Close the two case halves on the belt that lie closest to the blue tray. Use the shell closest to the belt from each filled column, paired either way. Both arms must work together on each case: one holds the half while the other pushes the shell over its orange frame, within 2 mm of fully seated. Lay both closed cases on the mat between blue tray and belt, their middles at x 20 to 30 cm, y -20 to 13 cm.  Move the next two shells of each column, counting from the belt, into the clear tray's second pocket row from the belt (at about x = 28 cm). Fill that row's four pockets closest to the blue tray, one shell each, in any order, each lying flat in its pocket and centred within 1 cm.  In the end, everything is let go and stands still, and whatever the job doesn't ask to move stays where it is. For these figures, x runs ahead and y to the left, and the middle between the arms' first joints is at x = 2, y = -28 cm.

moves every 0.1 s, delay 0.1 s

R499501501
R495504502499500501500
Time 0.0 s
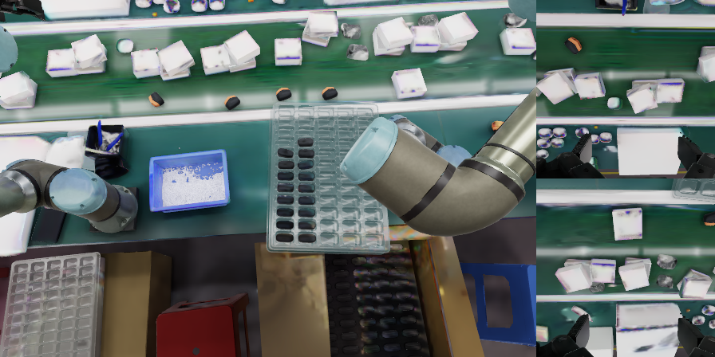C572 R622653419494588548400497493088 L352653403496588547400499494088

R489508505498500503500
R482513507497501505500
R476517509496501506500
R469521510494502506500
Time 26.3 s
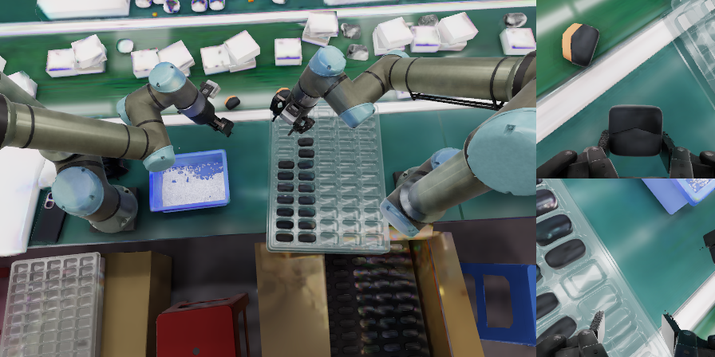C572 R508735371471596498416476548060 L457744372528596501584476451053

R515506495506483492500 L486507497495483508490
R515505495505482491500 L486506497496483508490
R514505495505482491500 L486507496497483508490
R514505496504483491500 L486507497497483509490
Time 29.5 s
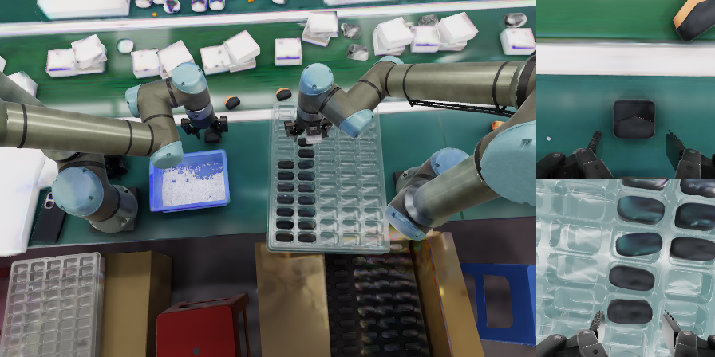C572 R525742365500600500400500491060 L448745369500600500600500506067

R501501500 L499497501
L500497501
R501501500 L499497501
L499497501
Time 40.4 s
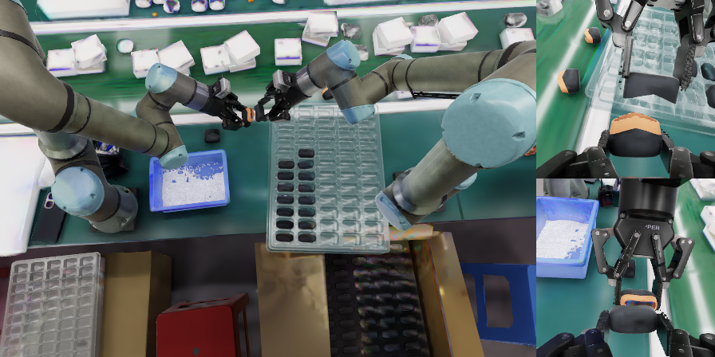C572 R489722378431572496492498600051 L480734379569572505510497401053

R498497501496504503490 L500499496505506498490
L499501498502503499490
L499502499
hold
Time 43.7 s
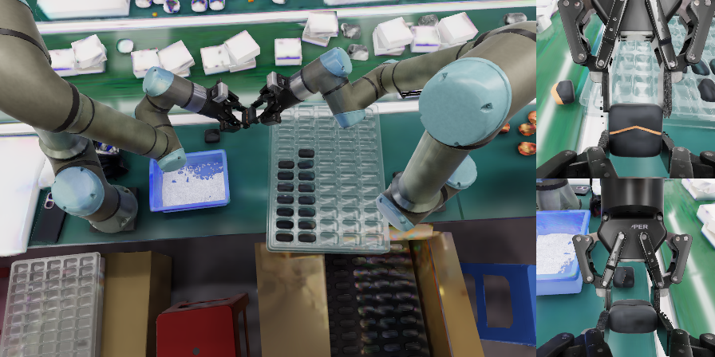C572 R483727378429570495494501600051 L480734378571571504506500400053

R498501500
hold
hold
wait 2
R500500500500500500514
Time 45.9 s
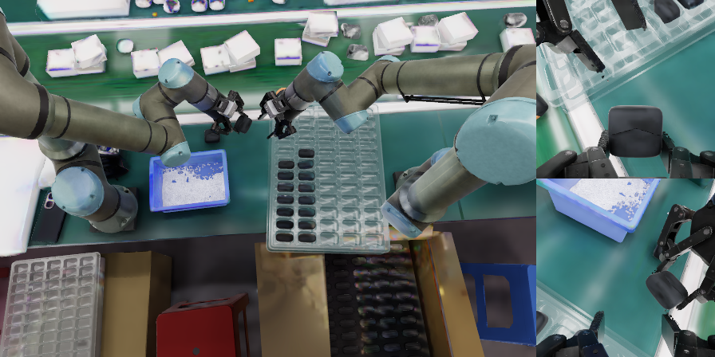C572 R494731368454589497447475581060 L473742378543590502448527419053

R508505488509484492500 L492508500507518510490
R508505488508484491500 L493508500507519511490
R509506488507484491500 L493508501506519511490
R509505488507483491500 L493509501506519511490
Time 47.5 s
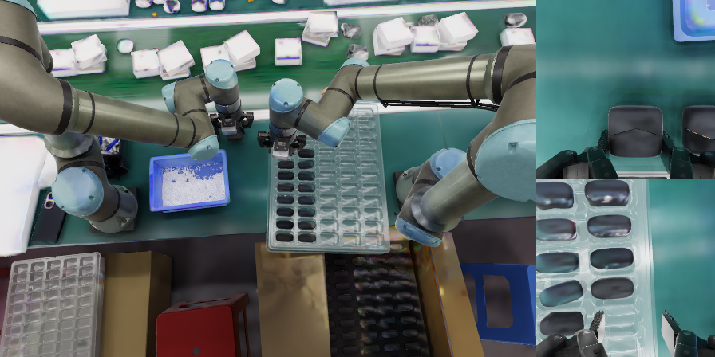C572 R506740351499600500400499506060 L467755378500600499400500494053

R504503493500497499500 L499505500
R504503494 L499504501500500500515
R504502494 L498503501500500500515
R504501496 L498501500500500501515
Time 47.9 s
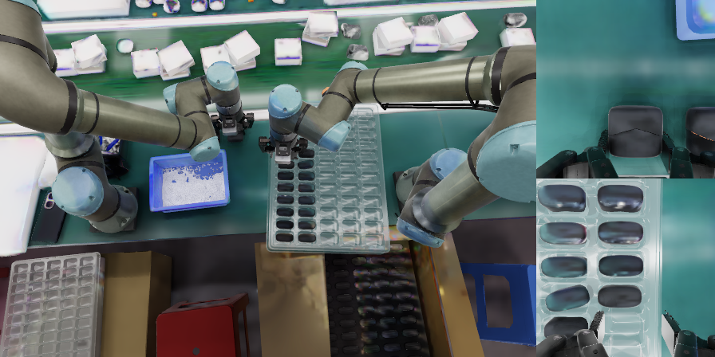C572 R507741349500600500400500504060 L468756378501600500400501494055

R503501495 L498498500500500501512
R503501496 L499493500
R503502496 L500489501
R503501496 L500488501
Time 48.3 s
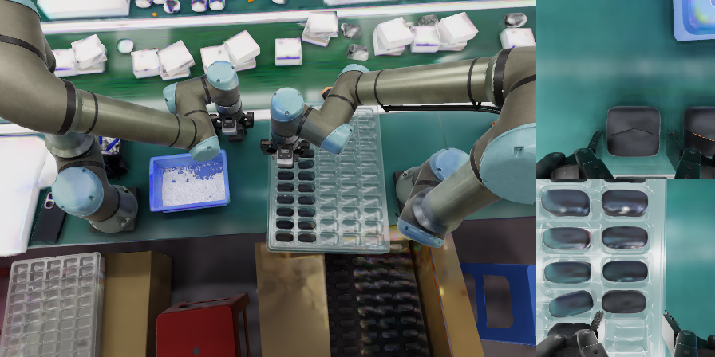C572 R508741347500600500400500503060 L467754378500600500400500494067

R502501496 L500489501
R502501497 L499490501
R502501498 L499491501
R502501498 L499492501
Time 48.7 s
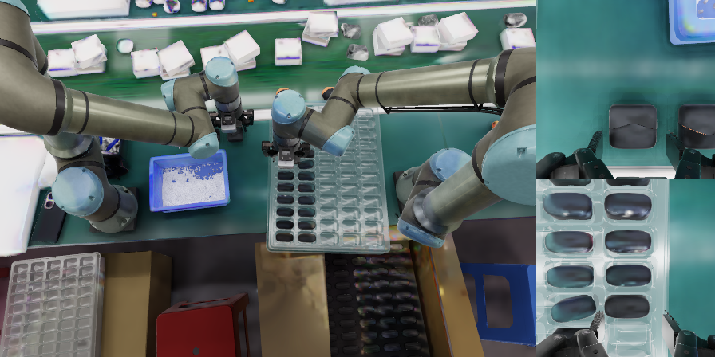C572 R509742346500600500400500504060 L467750378500600500400500495067

R501500498 L500493501
R501501498 L500494501
R501500498 L500494501
R502501498 L499494501
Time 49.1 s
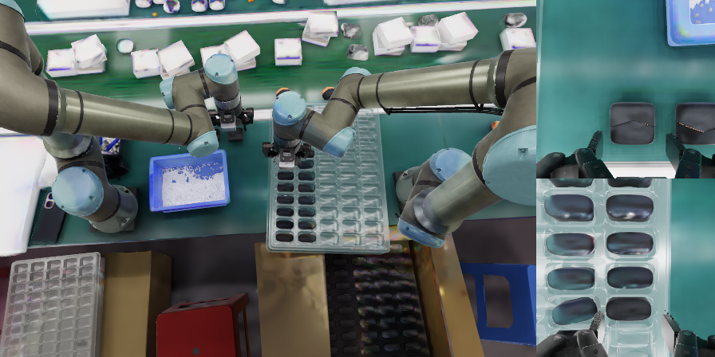C572 R509742346500600500400500503060 L467748378500600500400500495067

R501500498 L499495501
R501500498 L499496501
R501500499 L500496501
R501500499 L500496501
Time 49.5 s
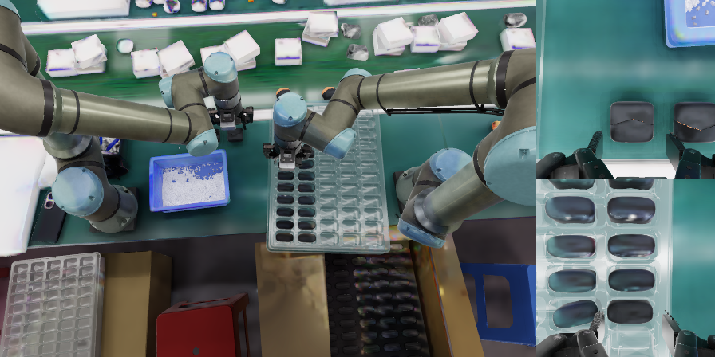C572 R509743345500600500400500503060 L467747378500600500400500495067

L500496501
R501500499 L499497501
L499497501
L499497501
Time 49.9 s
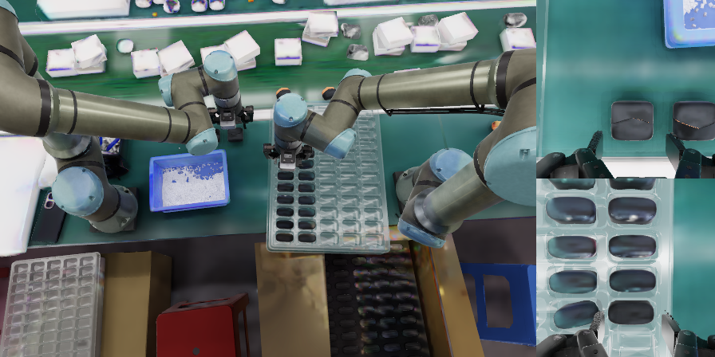C572 R510743345500600500400500503060 L467746378500600500400500495067

R500500499 L499496501
R501500499 L499496501
R501500499 L499497501
R501501499 L500497501
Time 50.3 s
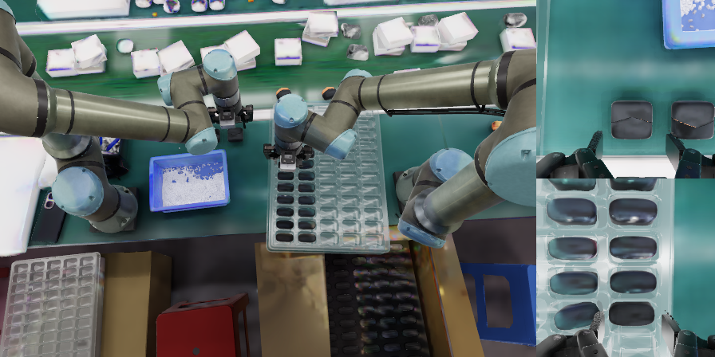C572 R510743345500600500400500503060 L467745378500600500400500495067

L500497501
R501501499 L500497501
L499498501
hold
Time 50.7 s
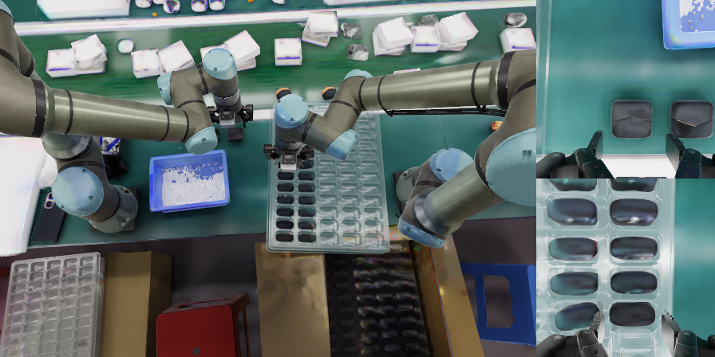C572 R510743344500600500400500503060 L467744378500600500400500495067

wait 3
R500502500
R499503500500499500500
R499507500
R500509500
R500509500
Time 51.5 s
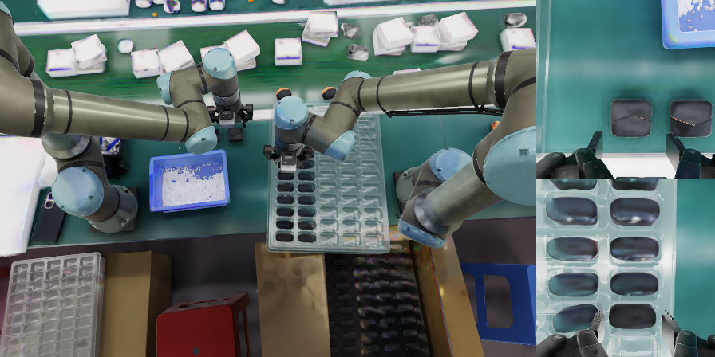C572 R510745344500600500400500503060 L467744378500600500400500494067

R500506500
R500503500
hold
R500501500500500500460
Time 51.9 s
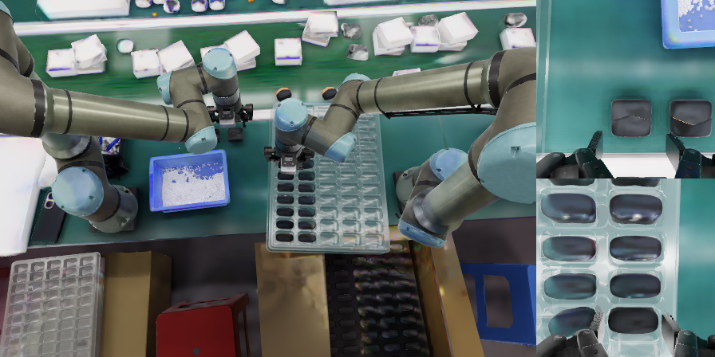C572 R510746344500600500400500503060 L467744378500600500400500494067

R500501500500500500460
R500501500500500500460
R500501500500500500460
R500497500500500500460
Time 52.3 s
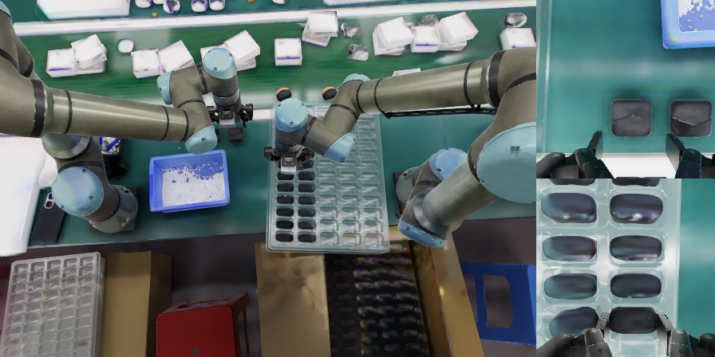C572 R510746344500600500400500503051 L467744378500600500400500494067

R500494500500500500460
R500488500
R498485501
R498482501
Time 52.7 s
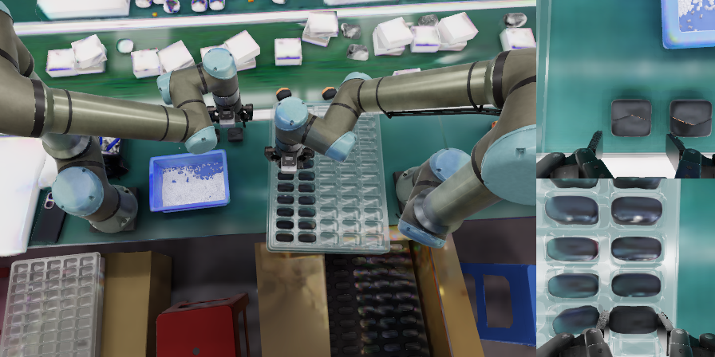C572 R510743344500600500400500503051 L467744378500600500400500494067

R499482501
R499482500
R499489500
R499495501
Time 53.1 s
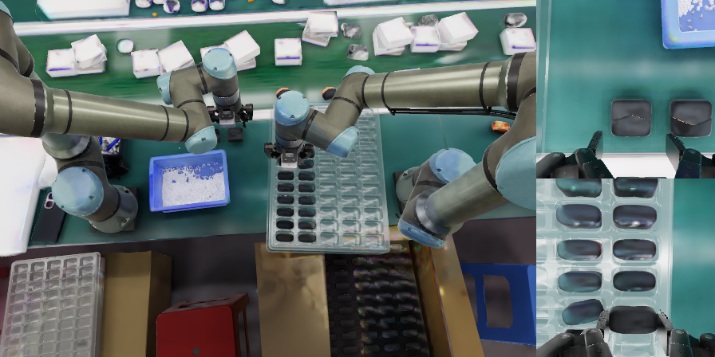C572 R510738344500600500400500503051 L467744378500600500400500494067

hold
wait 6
R496499524
R493499578
R498501628
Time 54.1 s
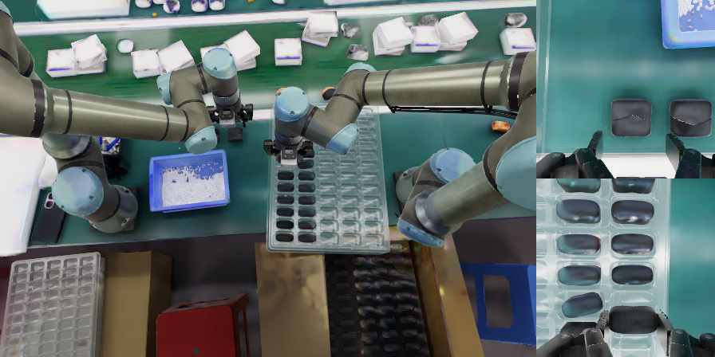C572 R509737354499600501400499502051 L467744378500600500400500494067

R506503620
R508503564
R503502516
hold
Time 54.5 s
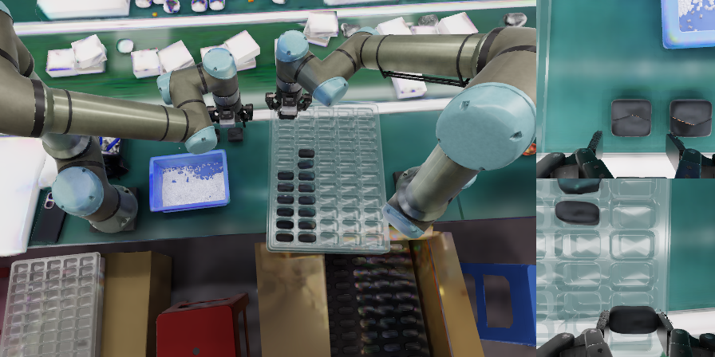C572 R511738385499600501400499503051 L467744378500600500400500494067

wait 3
R500506498
R500510498
R501509499
R501508499
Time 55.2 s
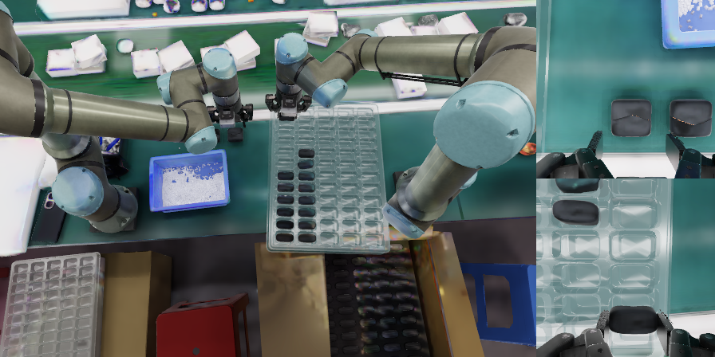C572 R511740384500600500400500503051 L467744379500600500400500494067

R501509500
R500511500
R500510500
R500509500
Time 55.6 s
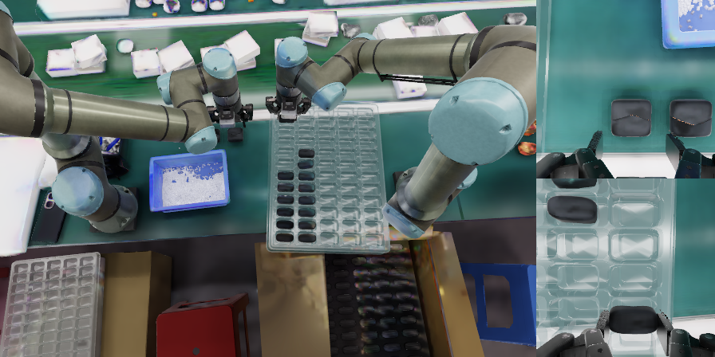C572 R511744384500600500400500503051 L467744379500600500400500494067

R501508499
R501506499
R501504500
R500503500500500500514
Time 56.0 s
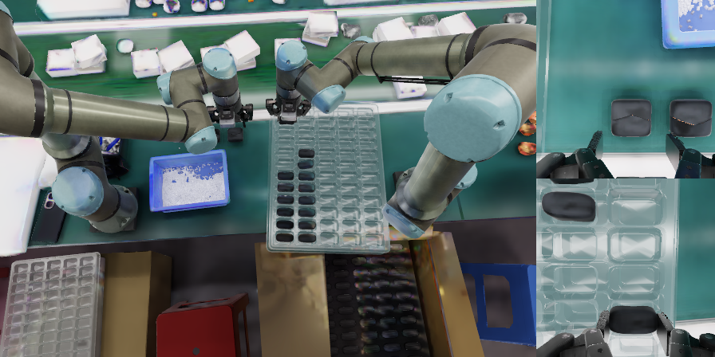C572 R511745384500600500400500503051 L467744379500600500400500494067

R500502500500500500509
R500500500500500500509
R500498500
R500492500
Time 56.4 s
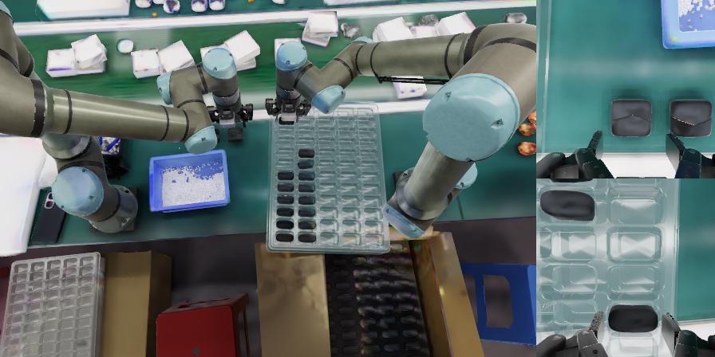C572 R511746384500600500400500503059 L467744379500600500400500494067

R500486500
R500483500
R500489500
R499495501
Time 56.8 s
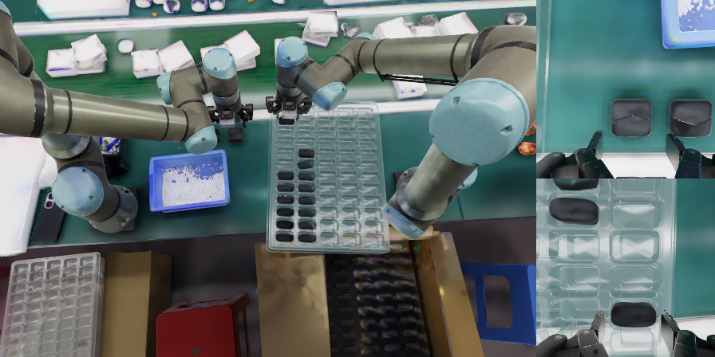C572 R511741384500600500400500503059 L467744379500600500400500494067

hold
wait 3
R497500485
R491501448
R488503403
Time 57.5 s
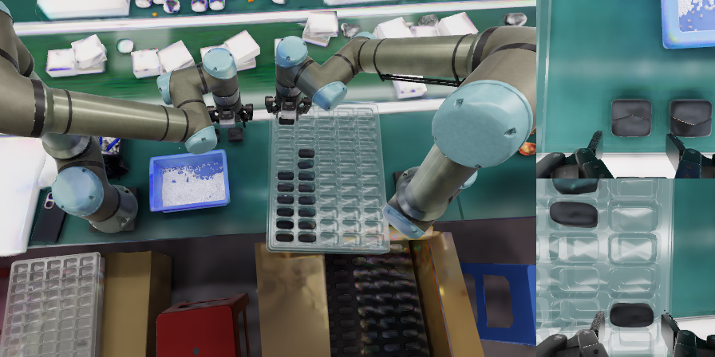C572 R510741378500600500400500503059 L467744379500600500400500494067

R494504378
R505504383
R510503418
R507502462
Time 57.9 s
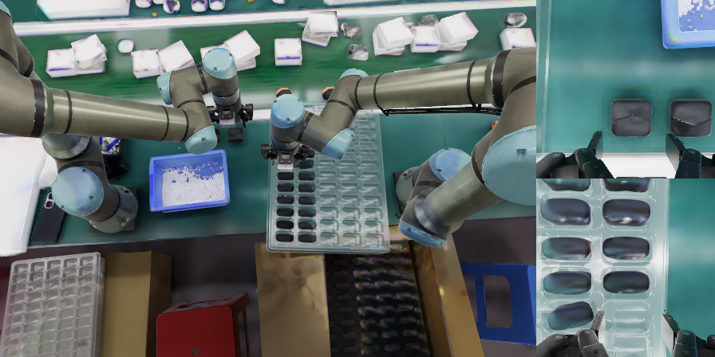C572 R509743336500600500400500503059 L467744379500600500400500494067

R502501491
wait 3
R501502500
R501503500
R501507500
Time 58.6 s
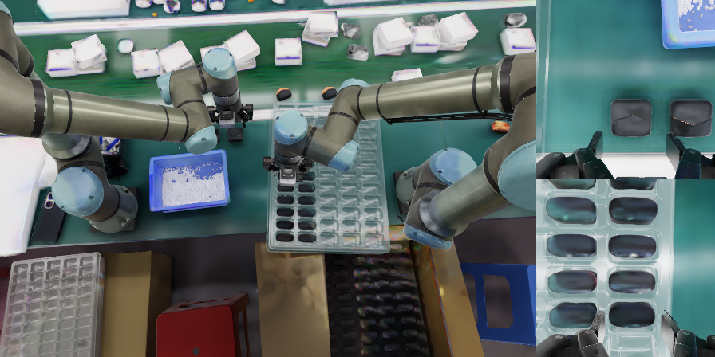C572 R509743335500600500400499503059 L467744379500600500400500494067

R500510500
R500509500
R500506500
R501503500
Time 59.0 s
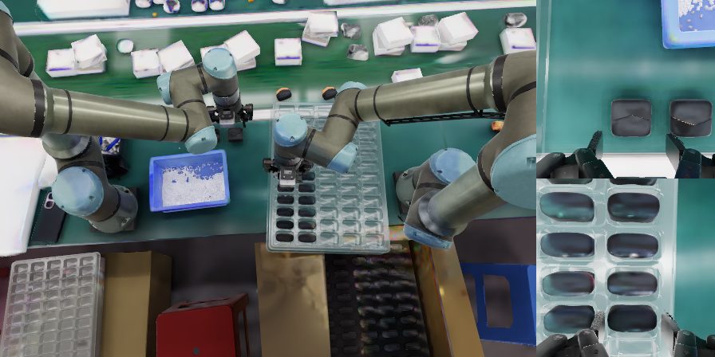C572 R509746335499600500400499503059 L467744379500600500400500494067

R501502500
R501501500500500499460
R500501500500500499460
R500501500500500500460
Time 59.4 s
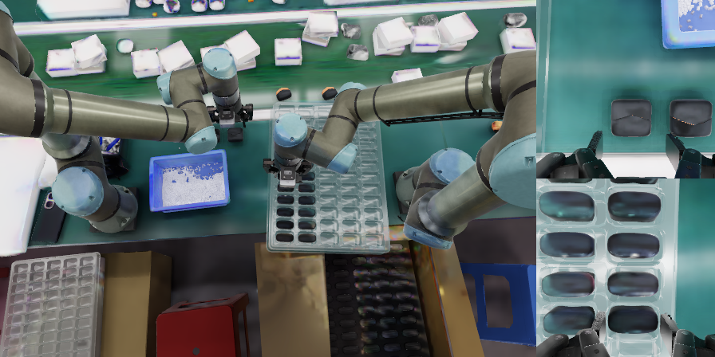C572 R510746335500600500400500503051 L467744379500600500400500494067

R500500500500500500460
R500497500499500500460
R501494500499500500460
R500489500
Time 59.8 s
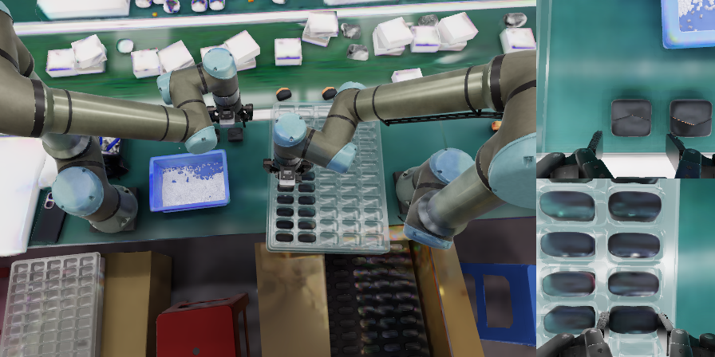C572 R510746335500600500400500503051 L467744379500600500400500494067

R500485500
R499483500
R500482500
R499483500
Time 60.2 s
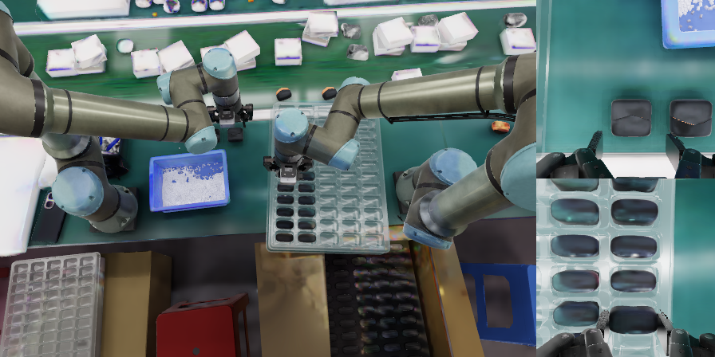C572 R510740335500600500400500503051 L467744379500600500400500494067

R500489500
R499496500
hold
hold
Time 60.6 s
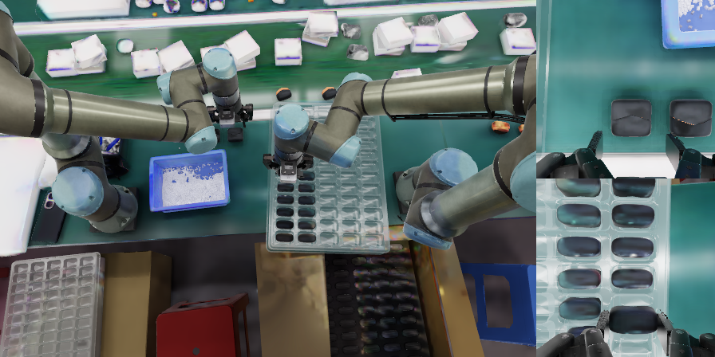C572 R509738335500600500400500503051 L467744379500600500400500494067

R501500511
R506500541
R515500579
R527501605
R539501608
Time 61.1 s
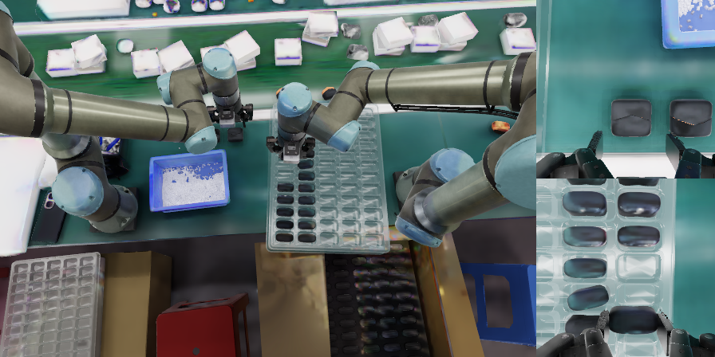C572 R515738359500600500400500503051 L467744379500600500400500494067

R543501593
R534500562
R517500528
R504500507
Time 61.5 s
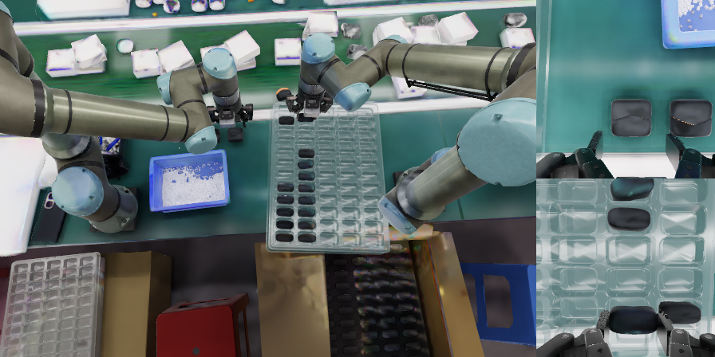C572 R527738384500600500400500503051 L467744379500600500400500494067

hold
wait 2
R501505499
R501510498
R502509498
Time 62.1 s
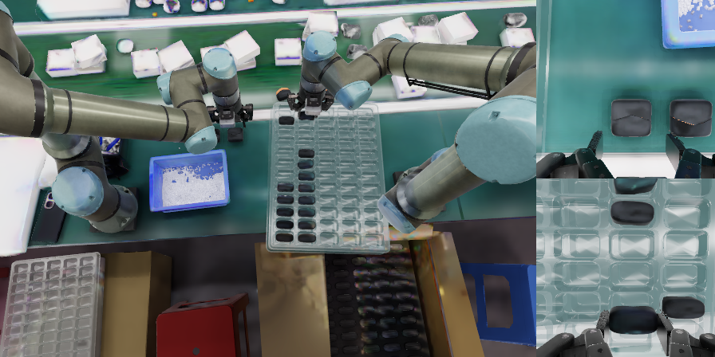C572 R527739384500600500400500503051 L467744379500600500400500494067

R501509499
R501509500
R500511500
R501510500
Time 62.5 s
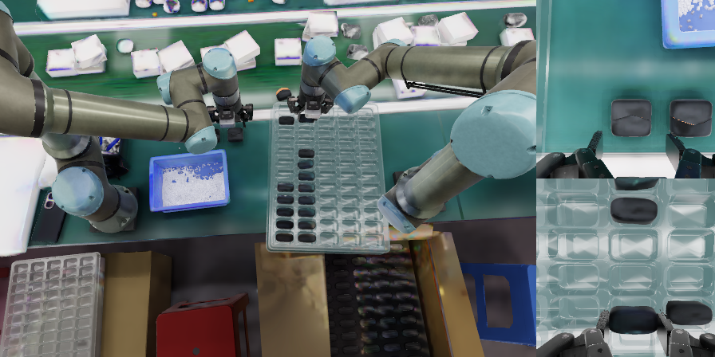C572 R527743384500600500400500503051 L467744379500600500400500494067

R501509499
R501508499
R501505500
R501504500
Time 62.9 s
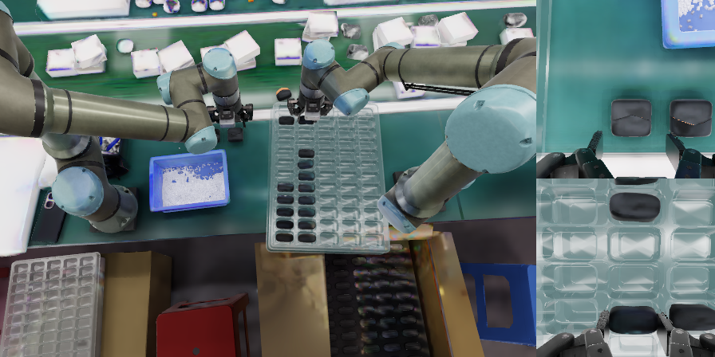C572 R527745384500600500400500503051 L467744379500600500400500494067

R501503500500500499514
R501502500500500499509
R500500499500500500509
R500497499
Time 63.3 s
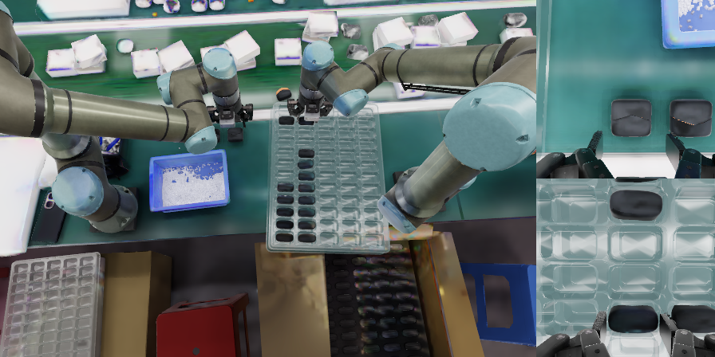C572 R528746384500600500400500503061 L467744379500600500400500494067

R500491500
R501487500
R500484501
R500490500
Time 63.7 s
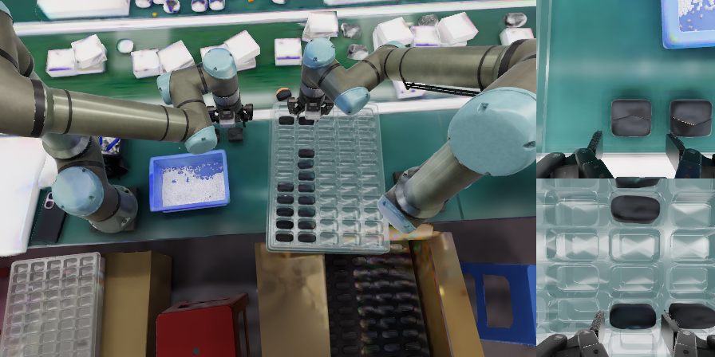C572 R528742384500600500400500502059 L467744379500600500400500494067

R499495501
hold
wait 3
R498501480500501500500
R495503439500503500500
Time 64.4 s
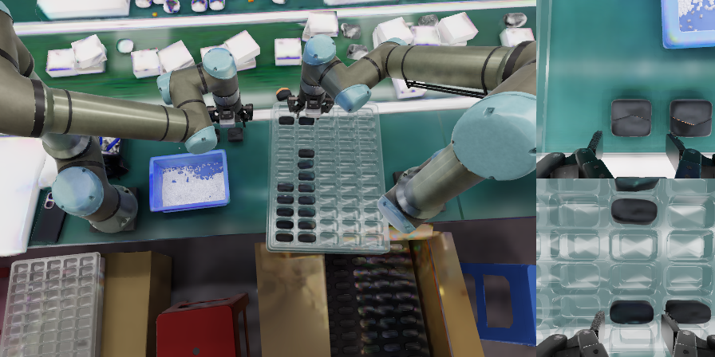C572 R527741379500600500400500503059 L467744379500600500400500494067

R497506404500505500500
R501506412500504500500
R503503454
R501501488
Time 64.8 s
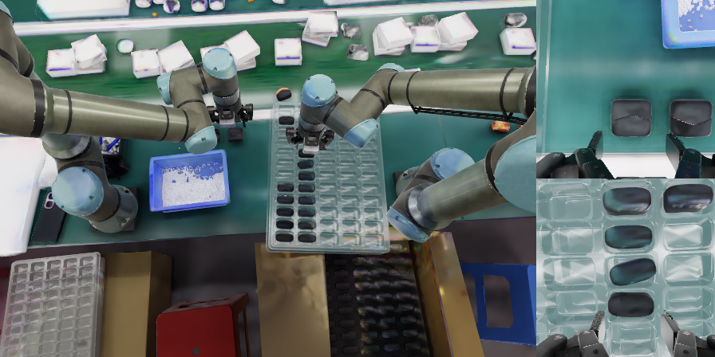C572 R526743354500600500400500507059 L467744379500600500400500494067

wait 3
R500502500
R500503500
R501507500
R501510500
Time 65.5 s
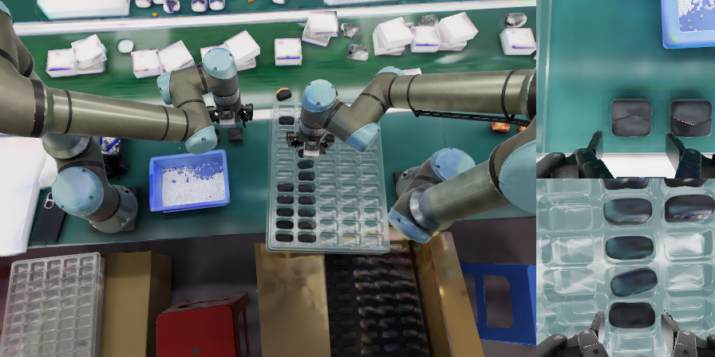C572 R526744354500600500400500508059 L467744379500600500400500494067

R501509500
R500506500
R500503500
R500502500
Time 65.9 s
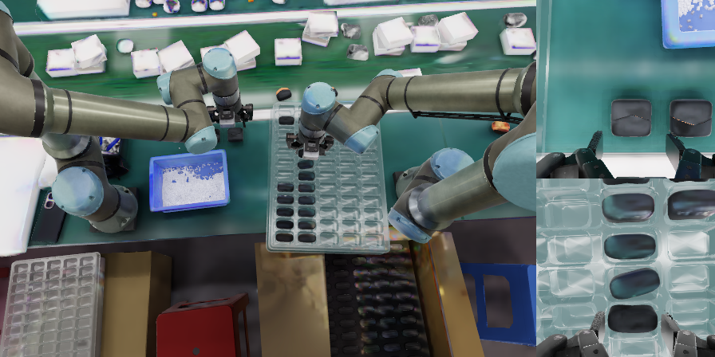C572 R526746354500600500400500507059 L467744379500600500400500494067

R501501499500500500460
R501501499500500500460
R501501500500500500460
R500500500500500500460
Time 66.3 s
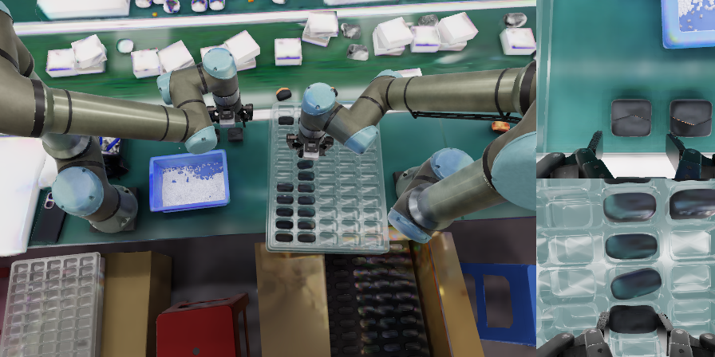C572 R526746354500600500400500507051 L467744379500600500400500494067

R500497500500500500460
R500494500500500500460
R500489500
R500485500
